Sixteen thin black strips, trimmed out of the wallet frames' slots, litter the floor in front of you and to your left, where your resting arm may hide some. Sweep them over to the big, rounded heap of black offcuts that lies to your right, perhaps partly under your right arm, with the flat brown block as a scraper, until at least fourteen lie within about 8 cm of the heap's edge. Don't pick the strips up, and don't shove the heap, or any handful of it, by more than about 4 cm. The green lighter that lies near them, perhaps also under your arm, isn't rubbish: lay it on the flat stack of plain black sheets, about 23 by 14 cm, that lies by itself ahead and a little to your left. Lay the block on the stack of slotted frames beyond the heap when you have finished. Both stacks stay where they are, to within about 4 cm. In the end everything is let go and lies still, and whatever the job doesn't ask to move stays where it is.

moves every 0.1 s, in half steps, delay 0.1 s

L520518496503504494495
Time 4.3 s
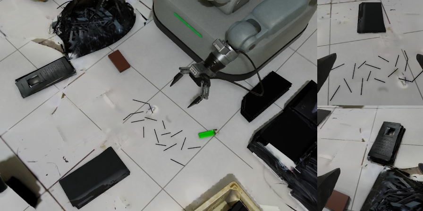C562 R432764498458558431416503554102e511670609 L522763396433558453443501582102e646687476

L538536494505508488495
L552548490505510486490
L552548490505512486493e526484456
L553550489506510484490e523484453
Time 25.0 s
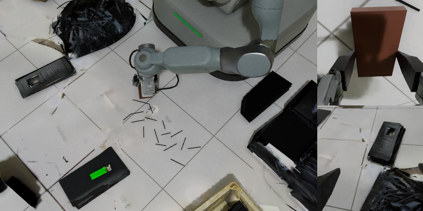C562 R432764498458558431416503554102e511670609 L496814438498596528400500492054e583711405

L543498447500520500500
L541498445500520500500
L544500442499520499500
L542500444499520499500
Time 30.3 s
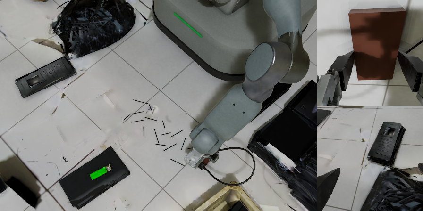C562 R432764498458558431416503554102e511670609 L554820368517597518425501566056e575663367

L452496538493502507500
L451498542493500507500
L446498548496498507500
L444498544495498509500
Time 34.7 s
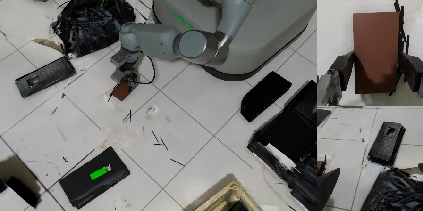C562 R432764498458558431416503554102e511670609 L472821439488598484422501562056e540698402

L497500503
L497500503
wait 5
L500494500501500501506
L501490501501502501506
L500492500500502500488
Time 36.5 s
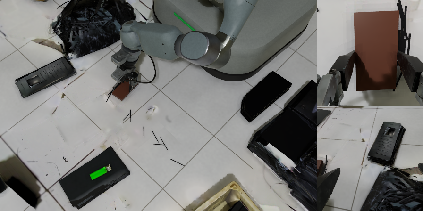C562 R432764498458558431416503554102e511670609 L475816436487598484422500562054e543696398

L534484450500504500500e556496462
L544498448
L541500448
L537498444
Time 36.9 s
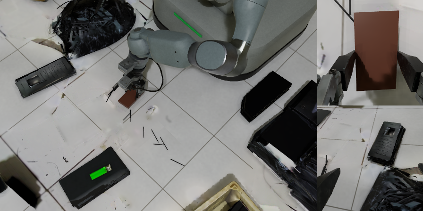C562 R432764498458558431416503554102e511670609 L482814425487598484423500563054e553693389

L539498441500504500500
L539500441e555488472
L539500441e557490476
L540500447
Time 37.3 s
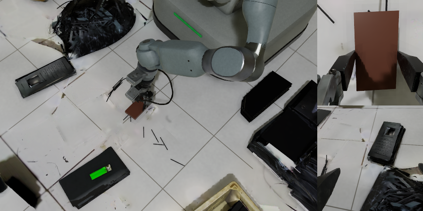C562 R432764498458558431416503554102e511670609 L490814412487598484424500565054e563689383

L540500447500502500500
L539500441
L539500441500504500500
L539500441
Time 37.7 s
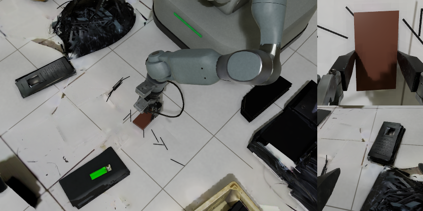C562 R432764498458558431416503554102e511670609 L497814402487598485425500566054e571686379

L541498440e552484487
L541500440e552486490
L542502444500502500500
L541502443
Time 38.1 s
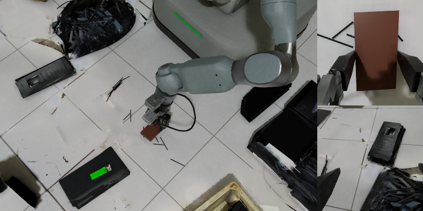C562 R432764498458558431416503554102e511670609 L505814390486598485426500567054e581682376

L542500438
L542500435
L542502435499502499500
L543502434e541486499
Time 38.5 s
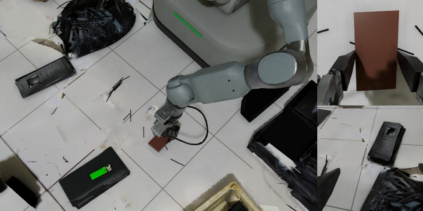C562 R432764498458558431416503554102e511670609 L513814378486598486427500568054e588677374

L543500434499502499500e543488501
L545502438
L544502440500500500500
L545502438
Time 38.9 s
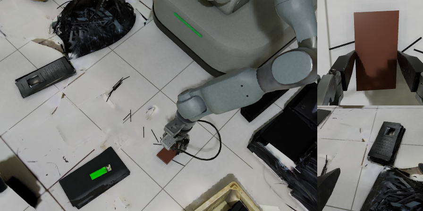C562 R432764498458558431416503554102e511670609 L522814365486598486428499570054e595673373

L546500434499502499500
L549500437
L548500441
L532502461e520498505
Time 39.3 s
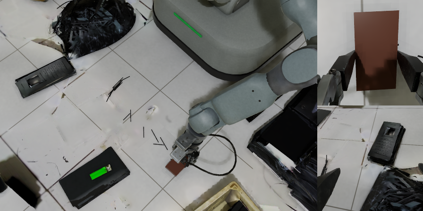C562 R432764498458558431416503554102e511670609 L531814353486598486429500570054e599670373

L528502469e517502505
L527504473
L534504466
L526504475
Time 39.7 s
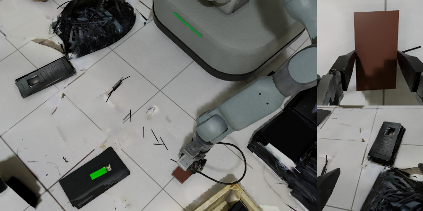C562 R432764498458558431416503554102e511670609 L536814347485598486429500570054e602670373

L519512485
L514518491
L510520495
L507518498
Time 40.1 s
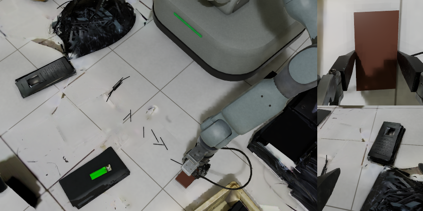C562 R432764498458558431416503554102e511670609 L538816345486598486429500570054e602670373

L508516497
L507516498
L504516498
L503510500500500500514
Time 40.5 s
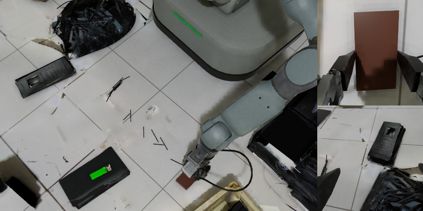C562 R432764498458558431416503554102e511670609 L538819345486598486429500570054e601672373

L504506501
L504504501500500500496
L504504501500500500491
L503502500500500500493
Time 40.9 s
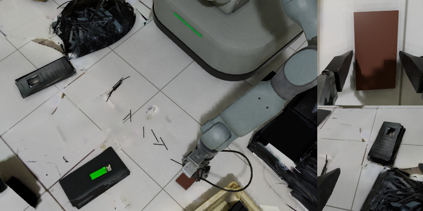C562 R432764498458558431416503554102e511670609 L538819345486598486429500570060e600672374

L503502500
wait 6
L499500499
L496500496
L490500505
L485500514
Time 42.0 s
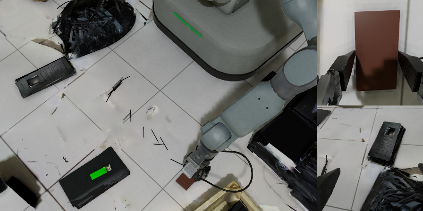C562 R432764498458558431416503554102e511670609 L539820344486598486429500570056e600673374

L473500524
L463498532
L455498541
L453498544
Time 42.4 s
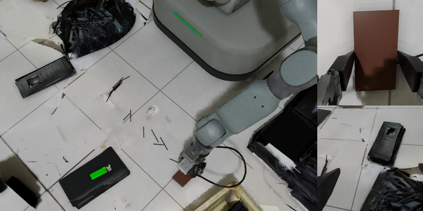C562 R432764498458558431416503554102e511670609 L534820348486598485429501570056e598674374

L452498548
L453498546500502500500
L453498546
L449498548e488524511
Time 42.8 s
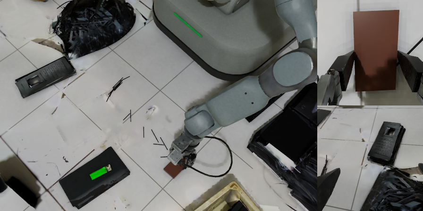C562 R432764498458558431416503554102e511670609 L526820357487598485429501570056e595677374

L450498547501502501500e489526512
L453500549
L454498545501504501500
L454498545
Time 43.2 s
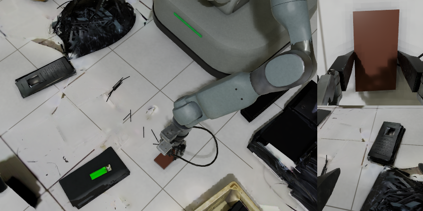C562 R432764498458558431416503554102e511670609 L516820367486598486430501572056e590682377

L454498545
L453498546500504503500
L454498548
L457498548500504500500
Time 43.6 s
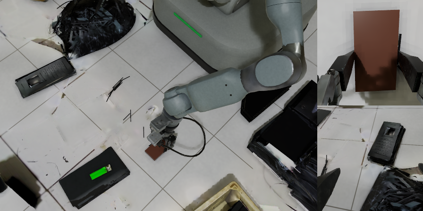C562 R432764498458558431416503554102e511670609 L508820374485598485432501573056e586685378

L456498549e481528518
L454498548501502501500e483528519
L459500549
L459498546501504501500
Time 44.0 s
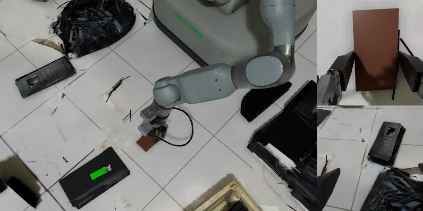C562 R432764498458558431416503554102e511670609 L499820385485598486433501574056e580690381

L457498545
L460498542
L460498542
L460500545500502500500
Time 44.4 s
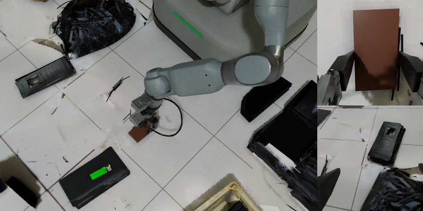C562 R432764498458558431416503554102e511670609 L492820393485598486434500576056e575693384

L460500545500504500500e476526527
L460500545500506500500e476526527
L463500547501506499500
L461500546500508500500
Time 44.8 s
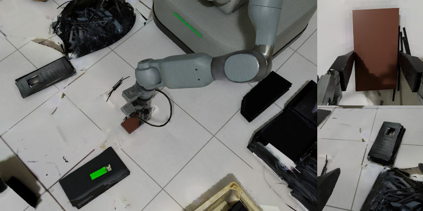C562 R432764498458558431416503554102e511670609 L484820403484598487437500578056e569698389

L463500544500510500500
L465500541500512500500
L464498543500512500500
L464498546500512500500
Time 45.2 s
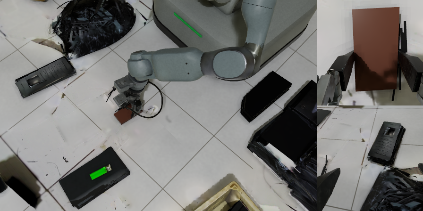C562 R432764498458558431416503554102e511670609 L477821412484598489443500582056e562700393

L464498546499510501500
L467498543499508501500
L471498541
L475500537500504500500
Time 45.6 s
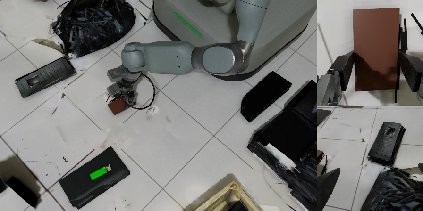C562 R432764498458558431416503554102e511670609 L469820423482598489449500586056e556702398

L482500529
L494500516
L494500513
L492502515
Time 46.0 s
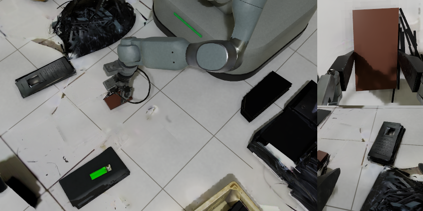C562 R432764498458558431416503554102e511670609 L467820427482598490450500587056e552703400

L491500519
L494500513
L494500513
L492500515
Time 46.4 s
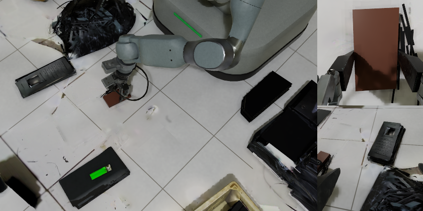C562 R432764498458558431416503554102e511670609 L465821431482598490450500587056e551704403

L492500515
L495500509
hold
hold
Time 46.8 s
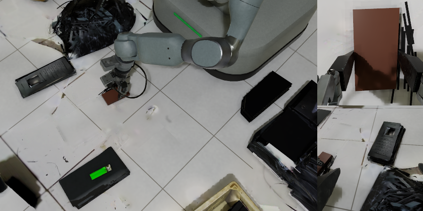C562 R432764498458558431416503554102e511671609 L464821432482598490450500587056e549704404

hold
hold
R510512477505506494500 L500500500500500500513
R520526454511510488500 L500500500500500500513
R529522432509510487493 L501472499500500500509
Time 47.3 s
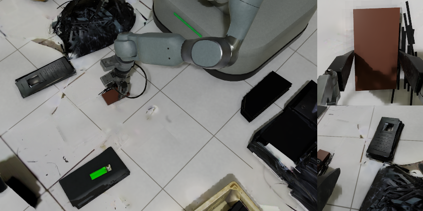C562 R433767496457563435418503557102e511673608 L464821432482598490450500587062e550704403

R526520432511510488493 L503444497
R527520431511510488492 L508432488
R526520429508510488495 L517434481497500506500
R525520431509512487494 L535450473496498507500
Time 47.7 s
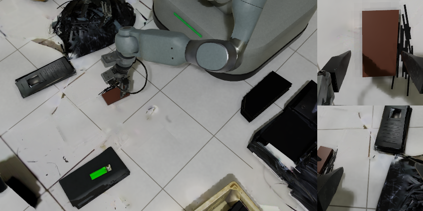C562 R439774483459574446424505564093e511688599 L468810429482598488449501586067e555701398

R525522434509512487500 L544462472498498509500
R525520431508510488494e476566440 L551468468496498507500
R525524434511510488500e468562437 L554470470496498507500
R523526435514510488494 L552472475495498509500
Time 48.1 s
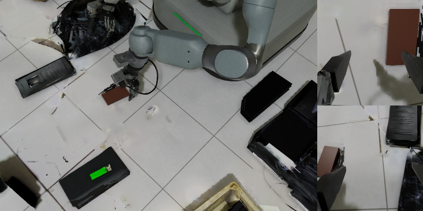C562 R444780472462582457430505572087e508702586 L477803422477596485447501585067e568698390

R526526432511510485500 L555474472495498509500e574488478
R523526435511508488494e416538435 L557472473496500507500e576486482
R522528439512508489500 L554470470497498506500
R524528438512508489494 L548470471498496509500
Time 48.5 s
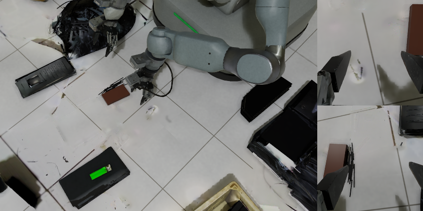C562 R449785461467588466437506577082e497710574 L487799416473594480446502584067e580695386

R525530436514510488500e463538407 L549470469496496510500
R522530437514510488494e471534404 L555472472496498507500
R519528437512510489500 L554472473496498507500
R522530439514512488494 L554472470496498507500
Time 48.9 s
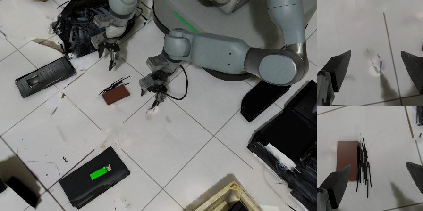C562 R454792447473594479444503583074e491718553 L499792407467591476443501582067e595688382

R525532442513512485500e482518403 L554474470497498506500e571466496
R524536446512510487495e469508415 L554472470496498507500e571464499
R516540452512508492500 L554472470496498507500
R513526471507504495500 L533484484
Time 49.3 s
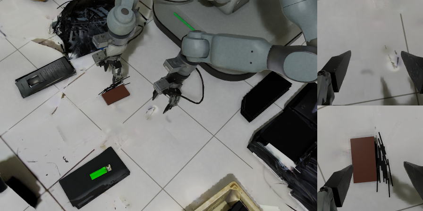C562 R459798438481597488451501587070e489721538 L508788401463589472441501581067e606681381

R513528482e469494478 L528486487499498504500
R513534482e458490484 L529482483497498506500
R512534481 L537484480497498503500
R508520488 L519490493
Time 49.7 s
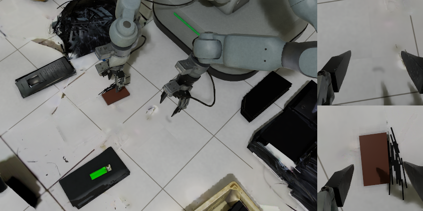C562 R463805432482598490452500588069e484721531 L516784396461587470440501580067e614675380

R503508497e466490496 L515492495
Re452486500 L515490492500500503500
R492498500 L518490489497500503500
L515492495
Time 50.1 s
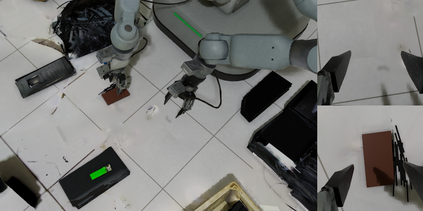C562 R463805432482598490452500588069e479719530 L519782394460586469439501580067e617671380

Re464486498 L513494498499500501500
Re453482495 L511492494
R492498500 L512494495
L511494494500500503500
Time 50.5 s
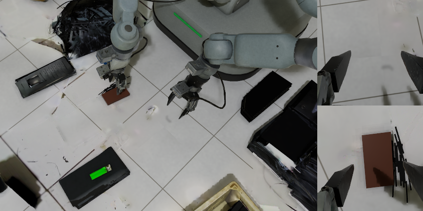C562 R463805432481598490452500588069e475717529 L521781392459586468439501579067e619669380

R504502501 L506496497
Re473488497 L506498500
Re474490499 L501498501
R494498500
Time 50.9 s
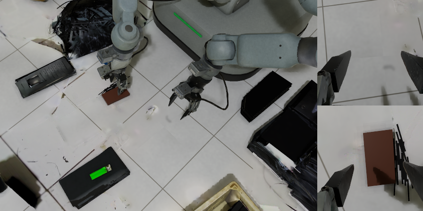C562 R463805432482598490452500587069e473717529 L522781392458585468439500579067e620667380

hold
hold
R500524503
R499548507500498500500
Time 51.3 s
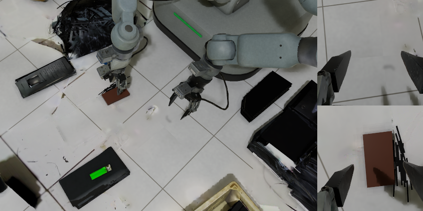C562 R463807431482598489452501588069e472716529 L522781392458585468439500579067e620667380

R498558511503496500495
R502556510503496500495e488494489
R502542504e485494489
R497528503
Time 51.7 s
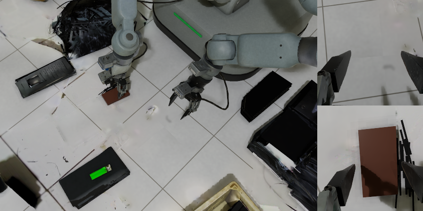C562 R463817433482598490450500586064e472716528 L522781392458585468439500579067e621667380

R497514500500500500494
R501504499500500500494
R500500497500500500493
hold
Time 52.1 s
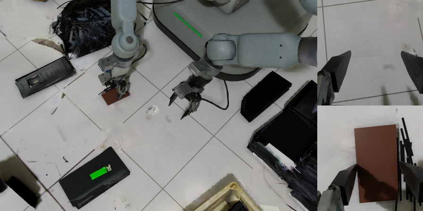C562 R463819433482598490450500586058e471716527 L522781392458585468439500579067e621667380

hold
hold
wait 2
R496500507500506500500
R491500516500512500500
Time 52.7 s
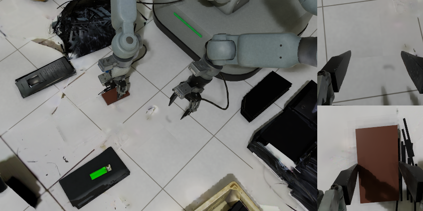C562 R463819433482598490451500587056e471716527 L522781392458585468439500579067e621667380

R486502530500516500500
R481502539500516500500
R477502552500514500500
R476500556500514500500
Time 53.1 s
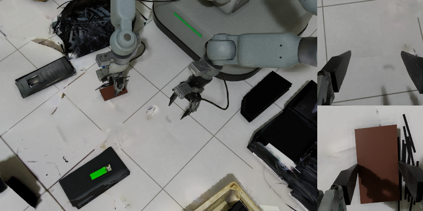C562 R460819439481598491459500591056e471716531 L522781392458585468439500579067e621667380

R478502561500512500500
R479500559500510500500
R479500559
R480500558
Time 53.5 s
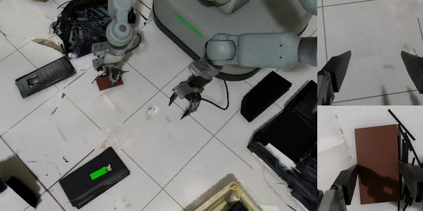C562 R454820452480598493467500594056e470714542 L522781392458585468439500579067e621667380

R480500558
R482500559
R480500558500496500500
R480500558500492500500
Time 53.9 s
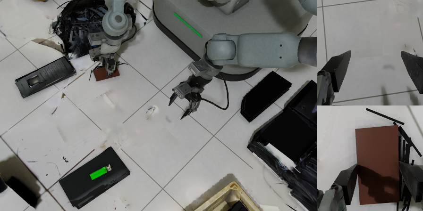C562 R450820463480598493466500594056e467710553 L522781392458585468439500579067e621667380

R479500559500488500500
R479500559500486500500
R483502549501490499500e495480539
R488502537501494499500e501486528
